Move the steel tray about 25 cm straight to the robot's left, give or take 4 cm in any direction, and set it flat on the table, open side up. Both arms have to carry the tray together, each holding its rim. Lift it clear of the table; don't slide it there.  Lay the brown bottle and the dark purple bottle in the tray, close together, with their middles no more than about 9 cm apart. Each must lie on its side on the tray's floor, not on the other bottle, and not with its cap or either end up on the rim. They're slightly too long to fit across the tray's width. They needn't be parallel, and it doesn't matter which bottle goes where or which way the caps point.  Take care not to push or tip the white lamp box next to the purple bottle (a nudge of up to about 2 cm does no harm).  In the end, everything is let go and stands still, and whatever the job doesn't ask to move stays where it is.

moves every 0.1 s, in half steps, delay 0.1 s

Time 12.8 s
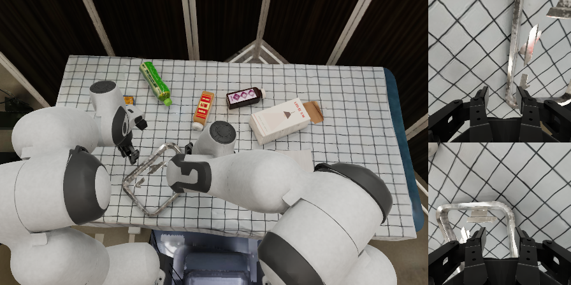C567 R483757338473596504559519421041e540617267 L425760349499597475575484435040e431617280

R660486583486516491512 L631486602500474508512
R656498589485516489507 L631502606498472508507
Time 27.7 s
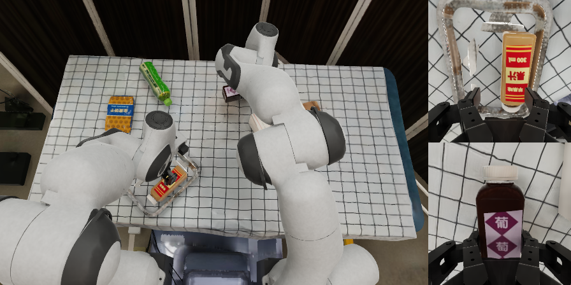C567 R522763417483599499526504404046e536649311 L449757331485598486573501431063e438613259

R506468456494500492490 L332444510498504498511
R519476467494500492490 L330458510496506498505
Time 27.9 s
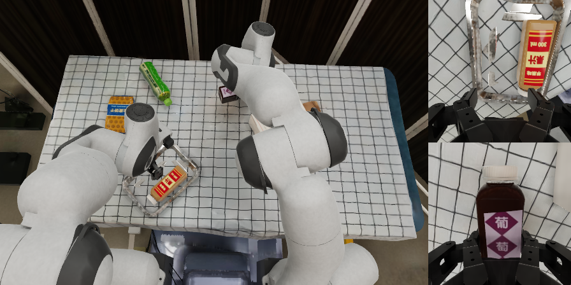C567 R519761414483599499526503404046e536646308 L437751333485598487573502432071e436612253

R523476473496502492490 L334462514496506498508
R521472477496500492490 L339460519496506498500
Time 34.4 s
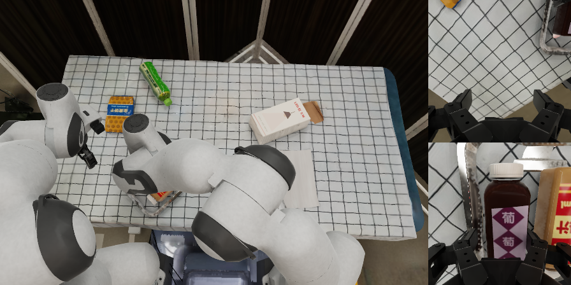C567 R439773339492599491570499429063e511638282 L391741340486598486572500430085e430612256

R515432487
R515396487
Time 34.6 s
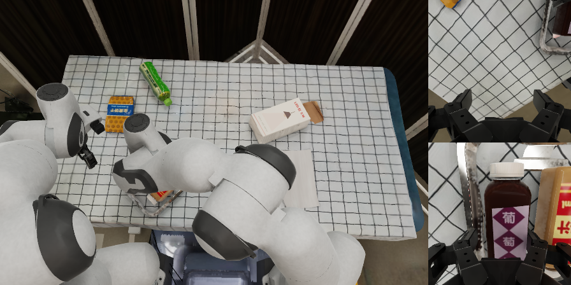C567 R439773339491599491570500429063e512637282 L391741340486598486572500430085e430612256

R540360494498498502506
R566340501498498500506
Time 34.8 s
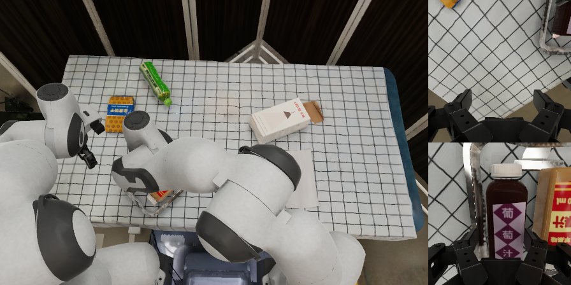C567 R439767339490599491570501429064e514635281 L391741340486598486572500430085e430612256

R611352515498498498515
R649372525500498496511
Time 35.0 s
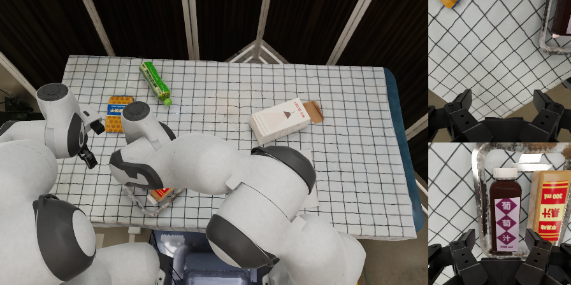C567 R440756340488599491570501429071e520630278 L391741340486598486572500430085e430612256

R647410521500498496513
R631438512500498494505
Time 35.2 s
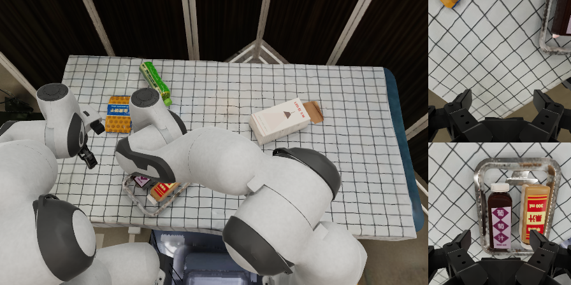C567 R449746344488599491570502428081e527625275 L391741340486598486572500430085e430612256

R586466494498496494500
R549484482498496494500
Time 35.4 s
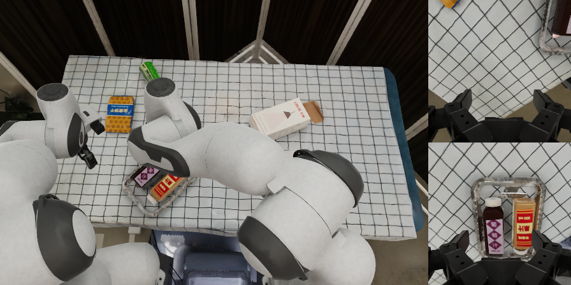C567 R458742347488599491569502428085e532622274 L391741340486598486572500430085e430612256

R527494479500496496500
R519498481500496496500
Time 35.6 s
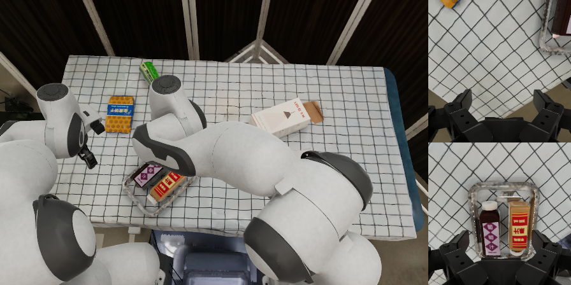C567 R460740347488599491569501428085e534621273 L391741340486598486572500430085e430612256

R517498483500496496500
R517496483500496496500
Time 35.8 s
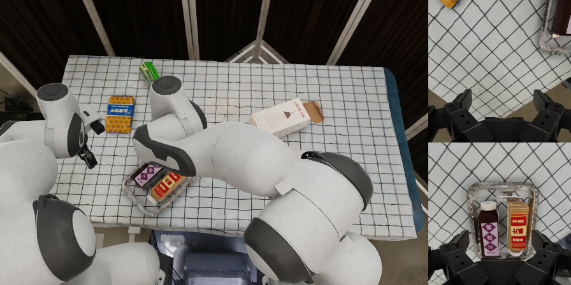C567 R460741347488599490569501428085e534621273 L391741340486598486572500430085e430612256

R515494485
R515494485
R515494485
R515494485
R515494485
R513494485
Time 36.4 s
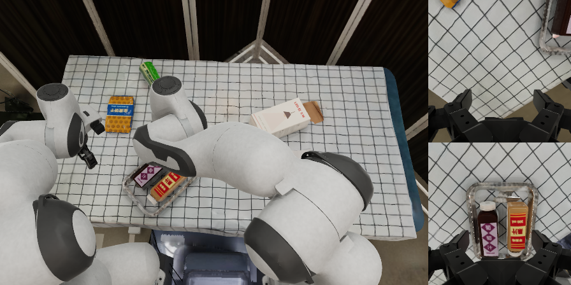C567 R461741346489599490570501428085e534621272 L391741340486598486572500430085e430612256

R511494487
R508494492
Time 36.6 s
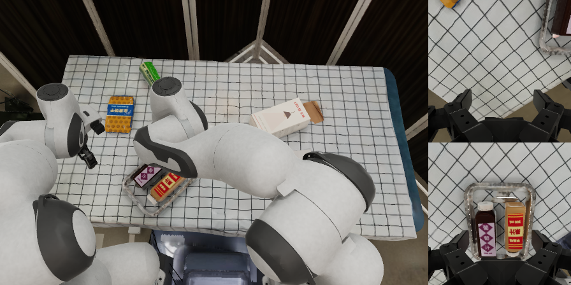C567 R462741345490599490570500429085e534620272 L391741340486598486572500430085e430612256

R506498498
hold
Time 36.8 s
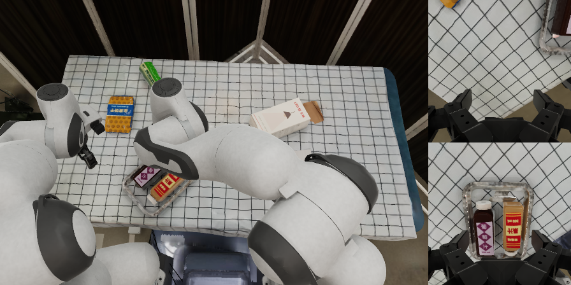C567 R462740344490599490571500429085e535620271 L391741340486598486572500430085e430612256

R502502504
R502502504
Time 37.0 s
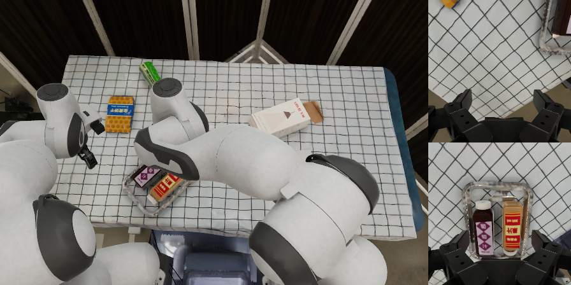C567 R462740344490599490571500429085e535620271 L391741340486598486572500430085e430612256

R502502504
R502502504
R500502504
R500500504
R500500504
R500500504
R500500504
R500500504
R500500504
hold
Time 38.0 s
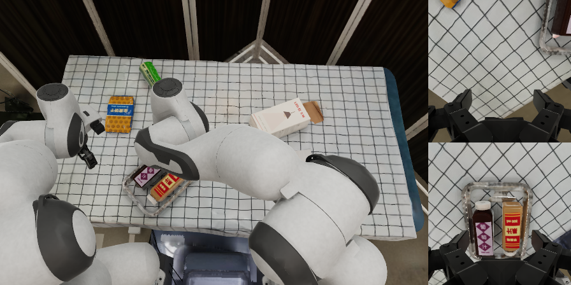C567 R463740344490599490571500429085e535620271 L391741340486598486572500430085e430612256

hold
hold
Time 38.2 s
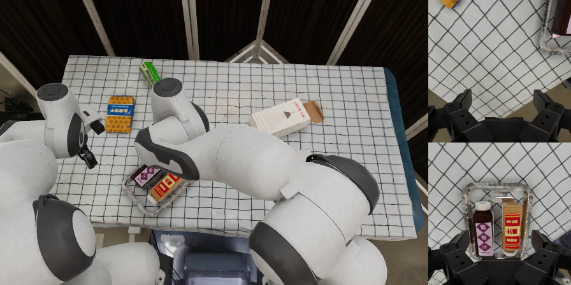C567 R463740344490599490571500429085e535620271 L391741340486598486572500430085e430612256

hold
hold
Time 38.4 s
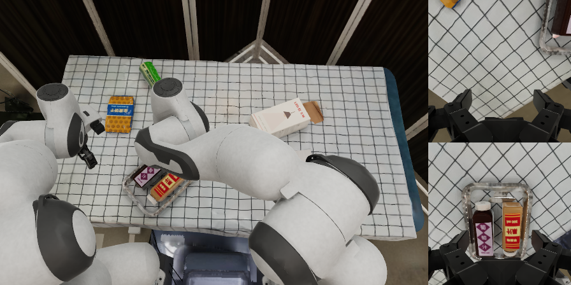C567 R463740344490599490571500429085e535620271 L391741340486598486572500430085e430612256

hold
hold
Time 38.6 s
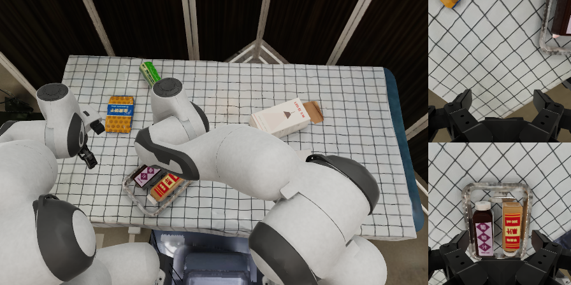C567 R463740344490599490571500429085e535620271 L391741340486598486572500430085e430612256

done
